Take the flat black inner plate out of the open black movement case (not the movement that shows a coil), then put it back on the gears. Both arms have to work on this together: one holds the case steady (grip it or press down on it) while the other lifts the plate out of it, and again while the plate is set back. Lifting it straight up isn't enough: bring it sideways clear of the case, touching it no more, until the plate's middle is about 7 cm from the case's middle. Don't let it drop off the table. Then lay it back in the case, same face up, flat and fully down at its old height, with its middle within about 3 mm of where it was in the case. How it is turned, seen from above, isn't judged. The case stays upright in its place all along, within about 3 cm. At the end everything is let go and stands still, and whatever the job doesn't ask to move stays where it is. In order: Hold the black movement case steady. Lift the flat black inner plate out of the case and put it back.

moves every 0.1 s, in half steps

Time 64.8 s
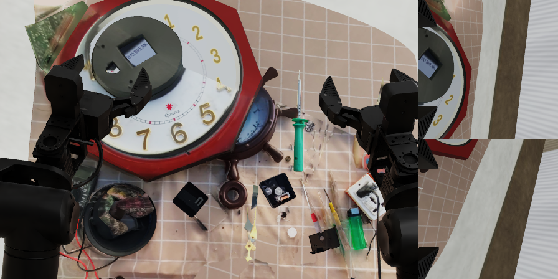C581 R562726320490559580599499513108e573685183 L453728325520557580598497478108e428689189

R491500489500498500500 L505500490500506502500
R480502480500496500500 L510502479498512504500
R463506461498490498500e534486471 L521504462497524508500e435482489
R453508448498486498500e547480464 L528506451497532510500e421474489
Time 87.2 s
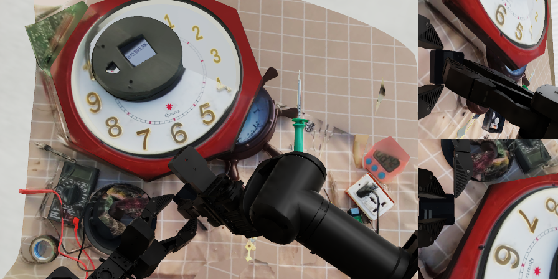C581 R487769265465593511565515574032e574684219 L481774260547566558578500438055e408676173

R532456471522500480500
R518472474513500489500e514504475
R503492484e510498497
R504502500
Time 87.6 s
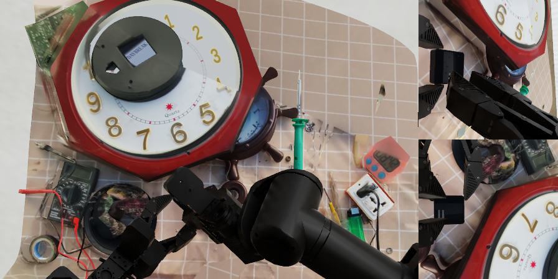C581 R489764261471594519566505575032e576684215 L481774260547566558578500438055e408676173

hold
hold
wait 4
R504496500500500500529 L502500500500502500514
R506490497500500500529 L502500500500502500513
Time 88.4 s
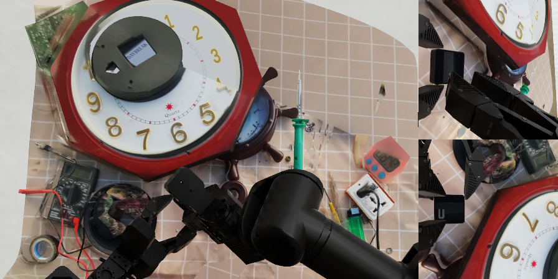C581 R490764261472594519566505575045e576684215 L481775260547567558578499437060e407676173

R510480497502500500522 L498492498502500500511
R512474497502500498509 L498482500502500500505
R512472495 L496468494
R510472495502500500500e517494507 L489458493
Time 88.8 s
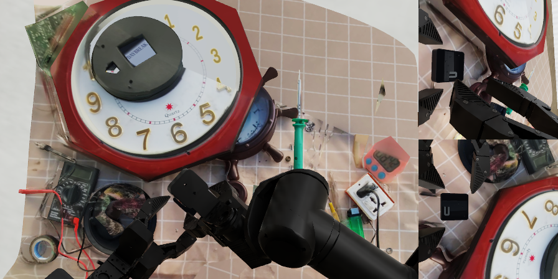C581 R492759260473594519566503575060e577684214 L481771259547567557578499437067e405673172

R508474495e519492510 L482446481
R510480499504500498500 L478442478
R506482499 L480444478
R502490498 L491466491
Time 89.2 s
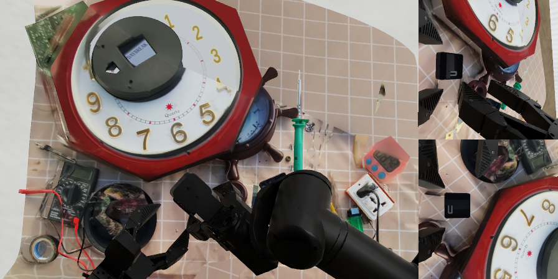C581 R494756260474594521566501575060e580683214 L477762254547567557578499437067e399666168

R500492498e511494515 L491474493
R504492498e514492519 L489472491
R506494503 L487472489
R504494502502500498500 L491474491
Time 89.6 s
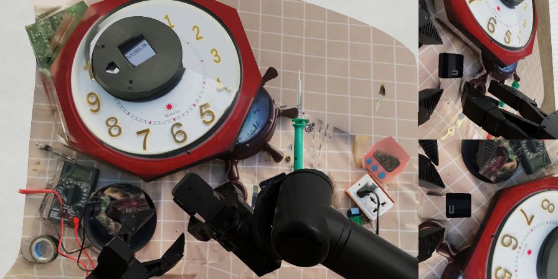C581 R495754260474594521566501575060e582682216 L475758252547567557578499437067e396662166

R500492500 L494478495
R498492498e507494513 L496480496
R496494498e511492517 L496484500
R502498502 L496484500
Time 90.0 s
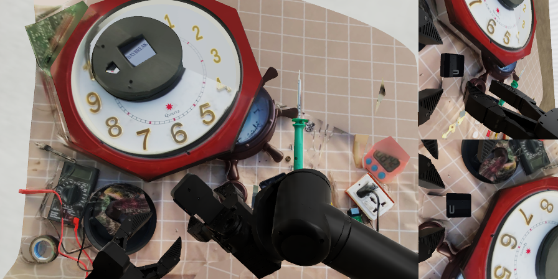C581 R495753259474594522566501575060e582682218 L474756250547567557578499437067e394659165

R502496500 L494482499
R502496500502498500500 L494482497
R502496502 L498488500
L500492504
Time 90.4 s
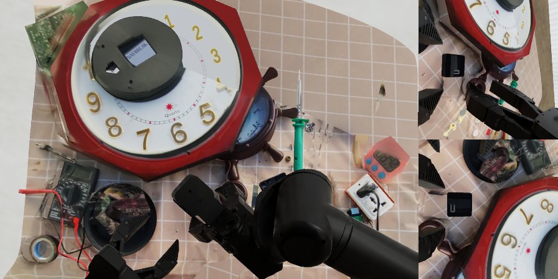C581 R496753259475594522566500575060e583681218 L473754249547567557578499437067e393657164

L501494506
L501494506
L501494506
L501494506
L500494504
L502496502
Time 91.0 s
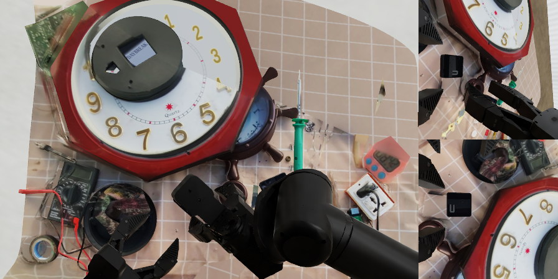C581 R495753259474594522565500576060e583681218 L473753249547567558578500437067e393657165

hold
hold
hold
hold
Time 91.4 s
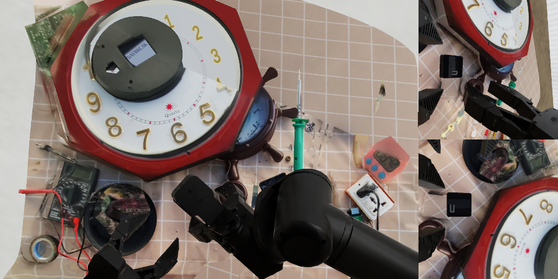C581 R495753259474594522565500576060e583681218 L473753250547567558578500437067e393657165

hold
hold
hold
hold
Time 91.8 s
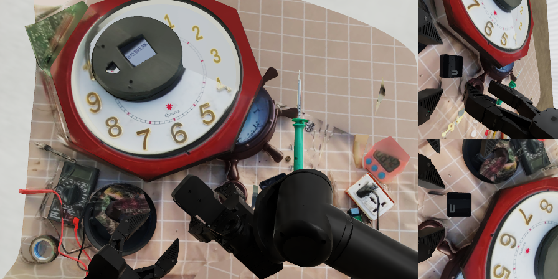C581 R495753259474594522565500576060e583681218 L473753249547567558578500437067e393657165

hold
hold
hold
hold
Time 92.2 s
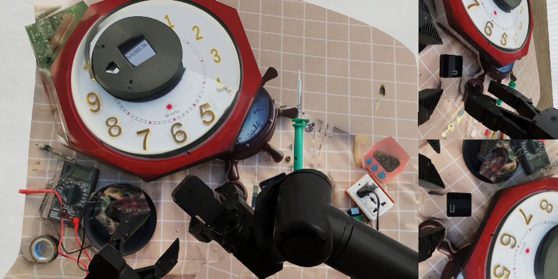C581 R495753259474594522565500576060e583681218 L473753249547567558578500437067e393657164

done
